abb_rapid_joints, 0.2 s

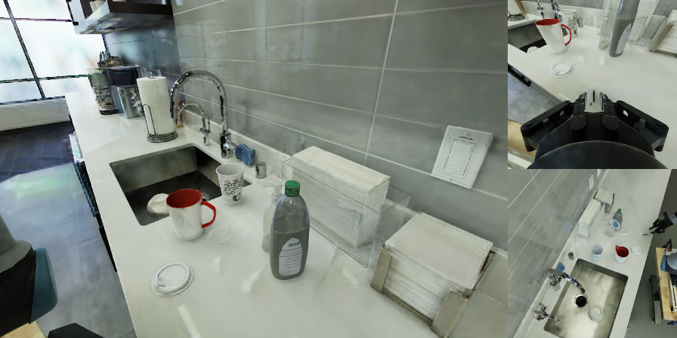R joints -282 -96 133 -98 -47 -128, 236 -331 61, 74 19 -65, 25 -97 0, 28. Camera 163 -550 461, 72 53 -45, 59 -81 -2
MoveAbsJ [-282.3,-95.9,132.5,-98.2,-47.2,-128.2], vmax, fine, tool0;
g_MoveTo 27.8;

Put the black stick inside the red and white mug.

MoveAbsJ [-281.2,-93.9,133.4,-101.6,-46.9,-127.4], vmax, fine, tool0;
g_MoveTo 27.6;
